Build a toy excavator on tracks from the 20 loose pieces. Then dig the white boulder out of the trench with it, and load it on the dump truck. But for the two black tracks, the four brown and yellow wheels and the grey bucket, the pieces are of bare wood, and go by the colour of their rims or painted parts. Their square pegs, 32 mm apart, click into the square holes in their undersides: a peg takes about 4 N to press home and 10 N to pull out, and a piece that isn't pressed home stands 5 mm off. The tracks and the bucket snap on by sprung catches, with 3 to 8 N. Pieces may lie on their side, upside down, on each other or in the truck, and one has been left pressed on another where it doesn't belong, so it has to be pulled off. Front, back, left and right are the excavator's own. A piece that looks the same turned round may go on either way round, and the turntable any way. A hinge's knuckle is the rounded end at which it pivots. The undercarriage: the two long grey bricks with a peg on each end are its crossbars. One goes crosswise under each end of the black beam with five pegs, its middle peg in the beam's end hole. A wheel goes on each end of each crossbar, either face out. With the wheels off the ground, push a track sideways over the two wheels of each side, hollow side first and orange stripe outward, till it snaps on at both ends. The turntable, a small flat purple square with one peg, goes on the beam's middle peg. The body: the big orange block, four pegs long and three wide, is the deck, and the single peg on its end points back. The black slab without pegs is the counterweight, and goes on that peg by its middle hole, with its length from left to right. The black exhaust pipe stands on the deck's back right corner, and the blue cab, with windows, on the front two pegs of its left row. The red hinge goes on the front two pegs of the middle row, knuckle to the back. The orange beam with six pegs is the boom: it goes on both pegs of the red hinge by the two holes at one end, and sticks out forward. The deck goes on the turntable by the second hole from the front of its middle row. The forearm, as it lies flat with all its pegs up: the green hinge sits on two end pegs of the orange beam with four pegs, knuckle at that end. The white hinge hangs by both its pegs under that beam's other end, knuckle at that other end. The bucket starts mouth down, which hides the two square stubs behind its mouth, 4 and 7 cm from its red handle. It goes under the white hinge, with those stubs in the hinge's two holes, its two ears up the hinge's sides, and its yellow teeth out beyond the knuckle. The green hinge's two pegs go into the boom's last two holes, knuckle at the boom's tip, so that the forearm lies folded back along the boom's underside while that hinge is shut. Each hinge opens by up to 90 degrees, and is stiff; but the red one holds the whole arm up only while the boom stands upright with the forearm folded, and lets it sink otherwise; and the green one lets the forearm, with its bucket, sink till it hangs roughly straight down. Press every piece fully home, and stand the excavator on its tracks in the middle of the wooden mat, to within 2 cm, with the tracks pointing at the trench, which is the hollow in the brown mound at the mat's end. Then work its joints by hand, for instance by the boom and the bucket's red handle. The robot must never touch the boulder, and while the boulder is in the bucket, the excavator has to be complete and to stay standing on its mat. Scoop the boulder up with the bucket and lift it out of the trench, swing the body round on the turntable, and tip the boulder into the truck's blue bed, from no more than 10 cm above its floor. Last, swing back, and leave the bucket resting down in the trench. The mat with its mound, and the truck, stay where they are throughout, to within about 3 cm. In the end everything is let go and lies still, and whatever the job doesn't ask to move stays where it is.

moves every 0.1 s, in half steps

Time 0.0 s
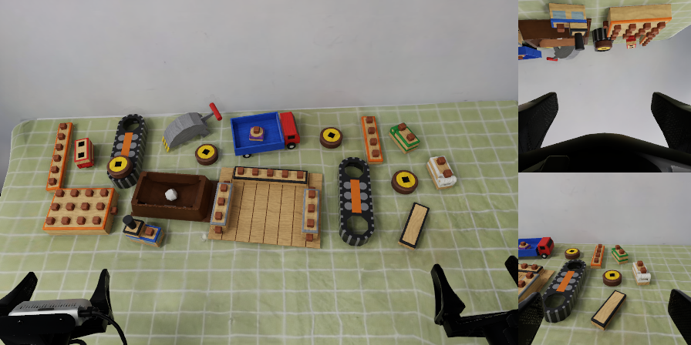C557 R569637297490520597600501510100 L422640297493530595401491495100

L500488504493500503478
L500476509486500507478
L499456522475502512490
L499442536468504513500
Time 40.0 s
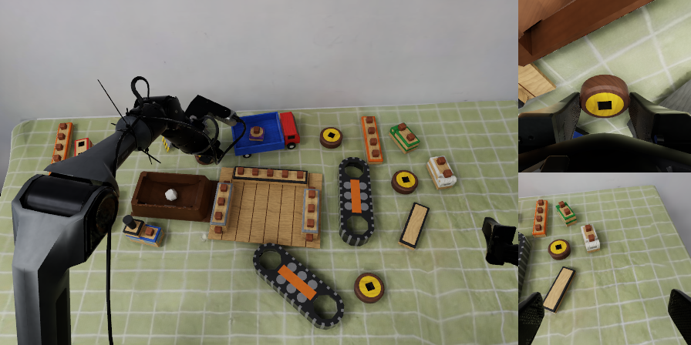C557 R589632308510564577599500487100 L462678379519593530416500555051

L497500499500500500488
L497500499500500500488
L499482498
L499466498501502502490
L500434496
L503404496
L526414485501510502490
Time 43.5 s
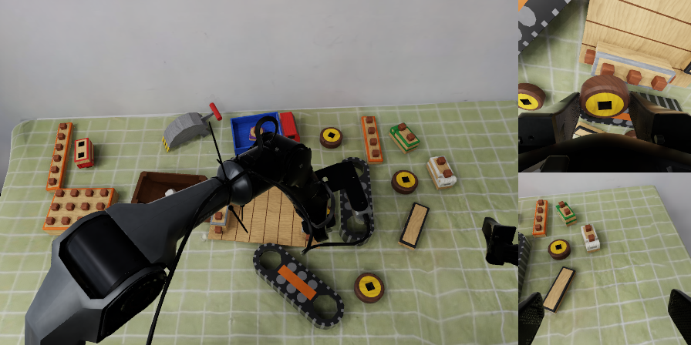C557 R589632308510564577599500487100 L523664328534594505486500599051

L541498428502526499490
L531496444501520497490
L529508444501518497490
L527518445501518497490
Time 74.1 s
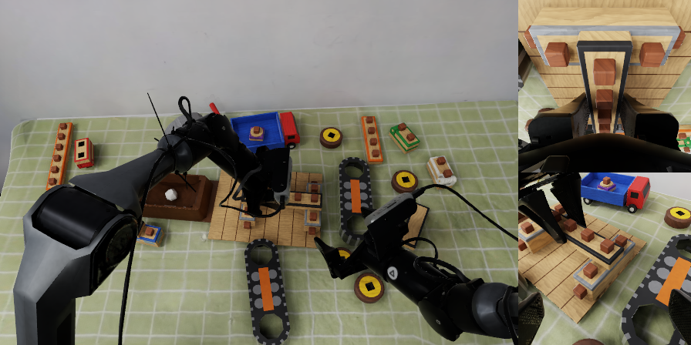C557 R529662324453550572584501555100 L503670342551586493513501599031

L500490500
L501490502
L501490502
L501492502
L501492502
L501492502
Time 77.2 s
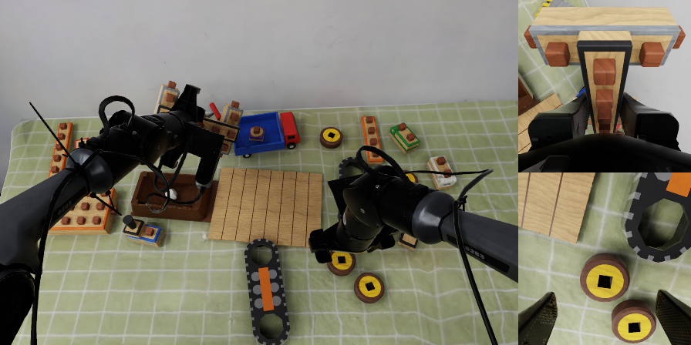C557 R531667313497600503598502521079 L464639369517569570539430559031

R504494489493500494500 L488440512545524516490
R501496493 L496442506545528516490
R501494493 L507448497543532515490
R501494493 L516450488540536514490
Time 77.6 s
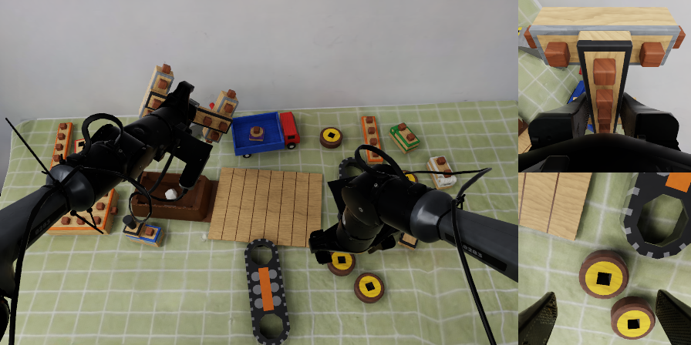C557 R531667312498600502598502521079 L463632369522554581552423537031

R500496496 L527456477537540514490
R499496498 L534462469535542513490
L543472456528546509490
L549478444526548508490
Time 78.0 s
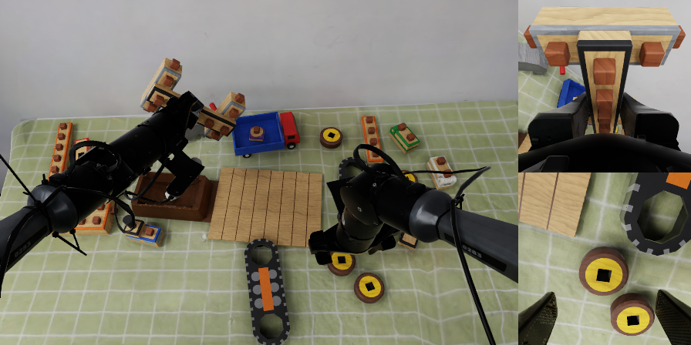C557 R531667312499600501598501521079 L466626364536542583564424511031

L550486437520548504490
L548492438517544503490
L541496446512536501490
L534500451507530501490
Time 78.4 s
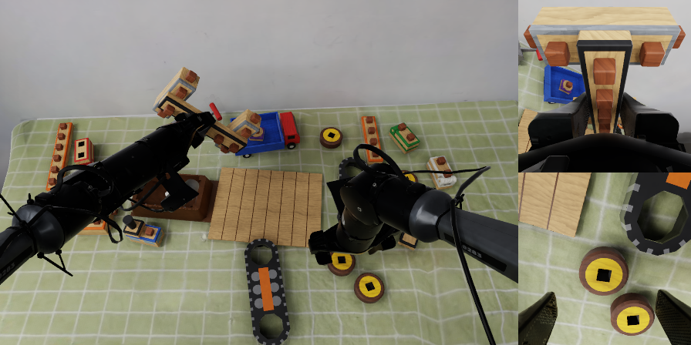C557 R531667312499600501598501521079 L472625355551537577566426492031

L529502458505526502490
L524504462504522500490
L521504468502518499490
L518504472502516499490
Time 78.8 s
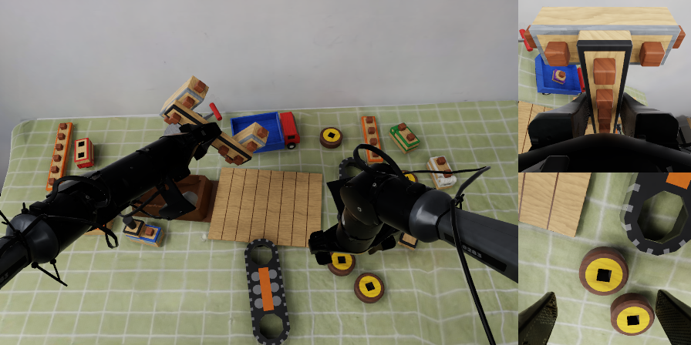C557 R531667312499600501598501521079 L475625350558536573566427484031

L517502475502516499490
L517502475501516497490
L517502475501514497490
L516504477501512497490
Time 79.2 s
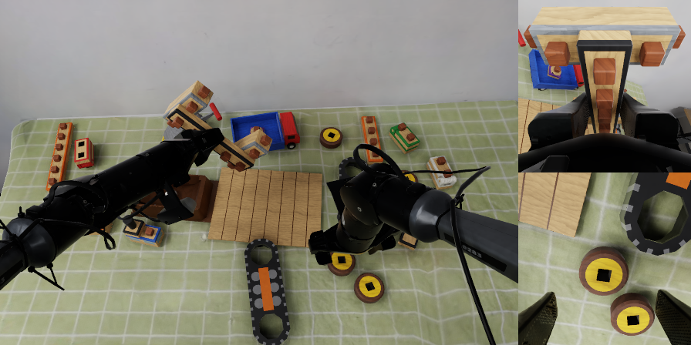C557 R531667312499600501598501521079 L476626348561536570566427480031

L514502482499510498490
L512502488499508498490
L511500490499508498490
L509500491501506497490
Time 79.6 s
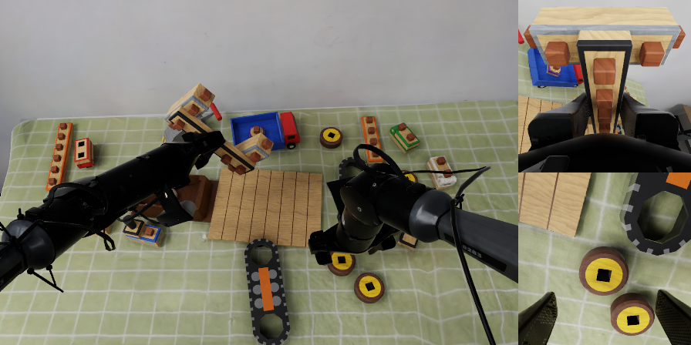C557 R531667312499600501598501521079 L476626347562536569566428479031

L509500491501506497490
L508500494
L505500496
hold
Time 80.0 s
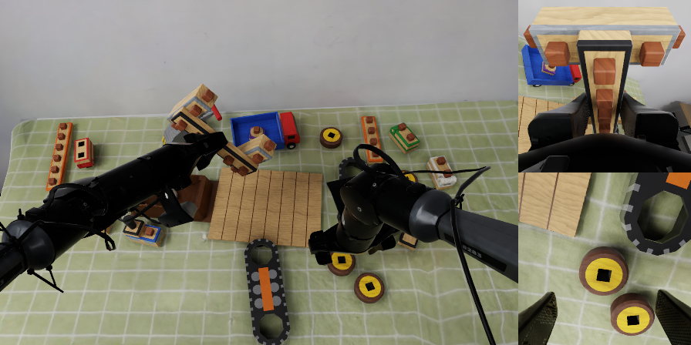C557 R531667312499600501598501521079 L477625346564535568565427477031

hold
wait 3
R500504500500508500500
R500508500500516500500
R498512501500522500500
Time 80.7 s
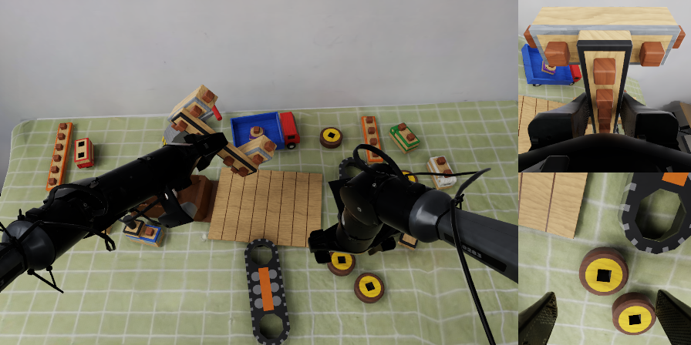C557 R531667312499600501599501516079 L477626346564535568564427477031

R500516500500524500500
R499518498498520501500
R499520498497516499500
R501520497497510499500
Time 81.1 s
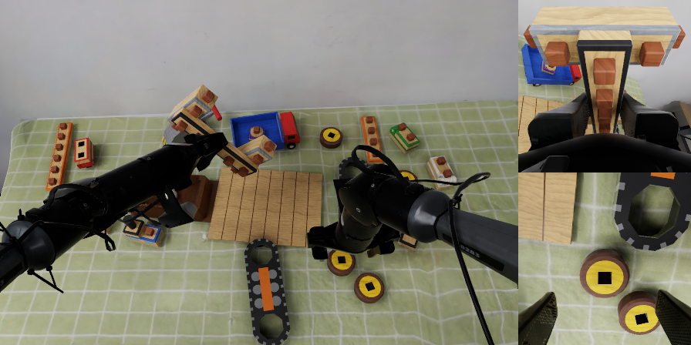C557 R530667312499600501600501505079 L477626346564535568564427477031

R503516496
R501532497
R501546497
R503554496
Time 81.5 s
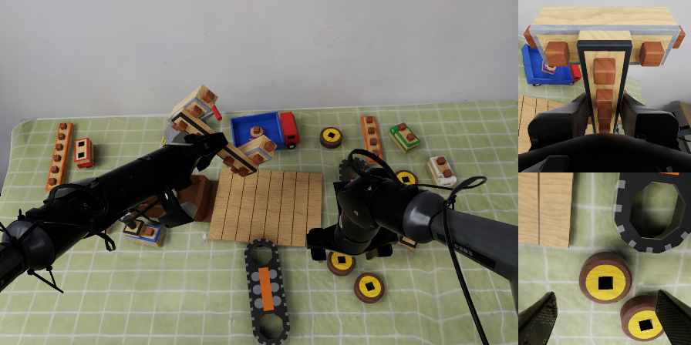C557 R530671312499600501600501504079 L477626346564535568564427477031

R503542496
R503536496
R503534496
R503534496
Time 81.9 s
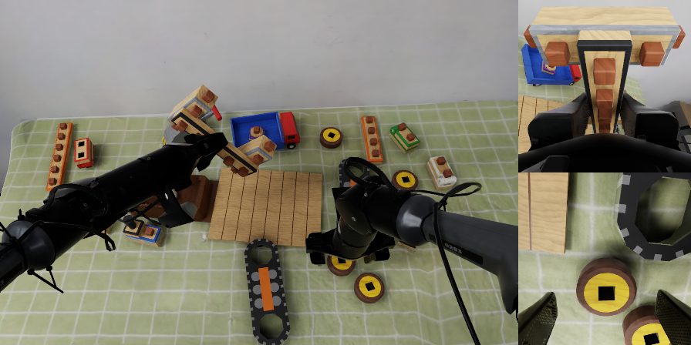C557 R530675312498600501600501503079 L477626346564535568564427477031

R503534496
R503526496
R503526496
R505528496
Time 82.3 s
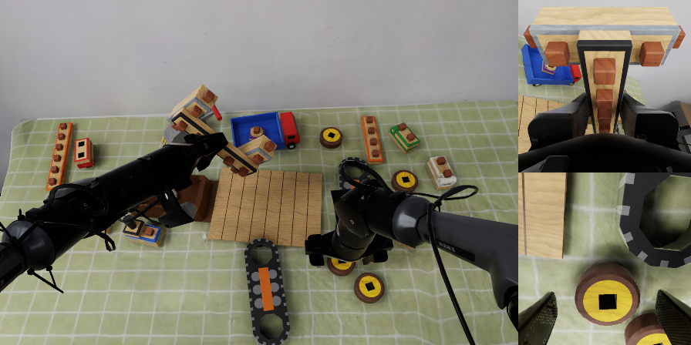C557 R530677312498600501600502503079 L477626346564535568564427477031

R505528496
R505524496
R505518496
R504516494
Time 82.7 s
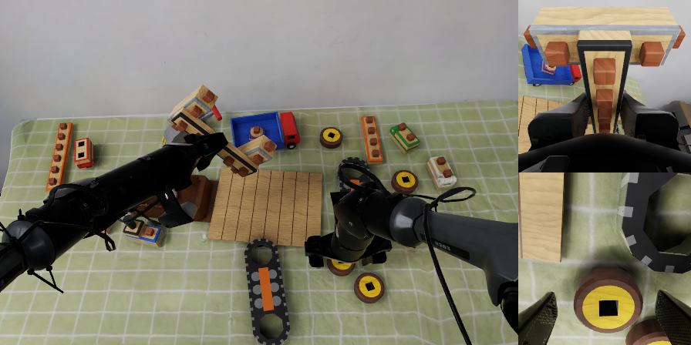C557 R530679312498600501600502504079 L477626346564535568564427477031

R506514493
R506514493
R505512496
R502506499
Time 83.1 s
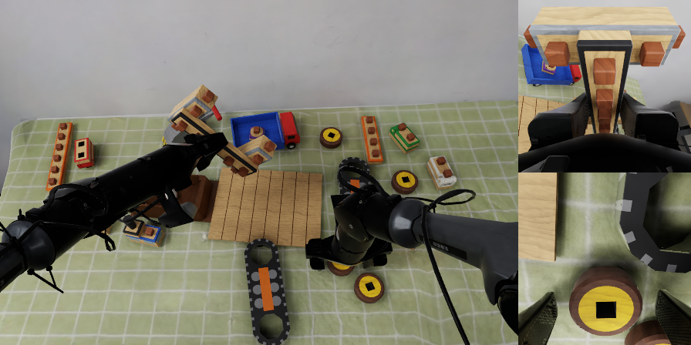C557 R530680312499600501600501504079 L477626346564535568564427477031

hold
hold
hold
R500500500500498500460 L516500492500504500490
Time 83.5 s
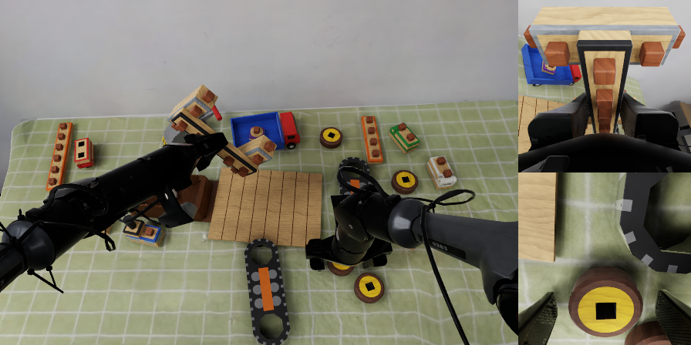C557 R530680312499600501600501504071 L477626346564535568564427477031

R500500500500498500460 L530502484500510500490
R500484500500500500475 L552502469499516498490
R502468499500500500488 L568502457497522499490
R502468499500500500488 L556502465497518499490
